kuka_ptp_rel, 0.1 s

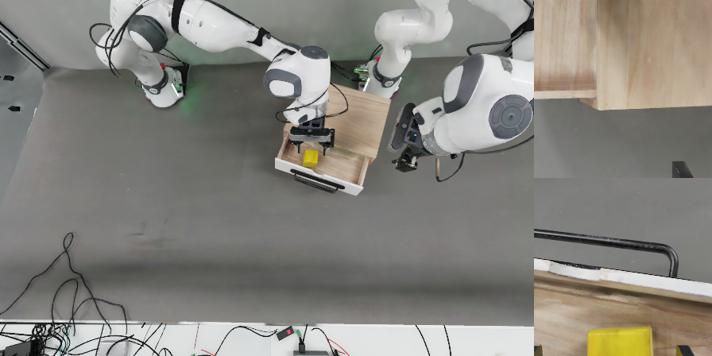R joints 58 41 5 -72 -24 124 86, 429 152 219, 34 6 -94, -18 -98 -12, 81. L joints -2 2 -10 -104 -5 90 99, 476 401 334, -32 -5 -95, -90 34 28, 83. Camera 823 27 1040, -34 -4 -94, 0 100 -4

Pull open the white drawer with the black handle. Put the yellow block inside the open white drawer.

R: PTP_REL {A1 -0.15, A2 -1.69, A3 0.23, A4 -0.76, A5 0.18, A6 -0.75, A7 -0.09}
R: GRIP(83.6)
L: GRIP(83.4)
